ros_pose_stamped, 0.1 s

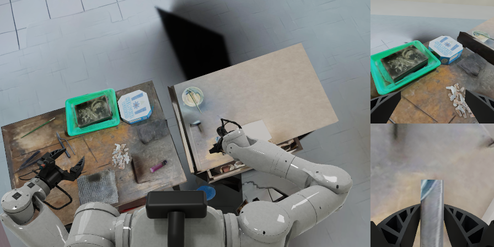R 336 -178 16, 25 12 -96, 42 -91 0, 25. L 260 404 196, 75 -34 -57, -38 -92 4, 90. Camera 39 -23 1246, 31 1 -95, 0 -100 -1
right_pose: {position: {x: 0.3358, y: -0.1781, z: 0.0158}, orientation: {x: -0.967, y: -0.213, z: -0.134, w: 0.031}}
right_gripper: {position: 0.0253}
left_pose: {position: {x: 0.2596, y: 0.4043, z: 0.1965}, orientation: {x: 0.870, y: -0.164, z: 0.453, w: 0.108}}
left_gripper: {position: 0.0898}

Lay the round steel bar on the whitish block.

right_pose: {position: {x: 0.3377, y: -0.1781, z: 0.0326}, orientation: {x: -0.967, y: -0.213, z: -0.136, w: 0.031}}
right_gripper: {position: 0.0000}
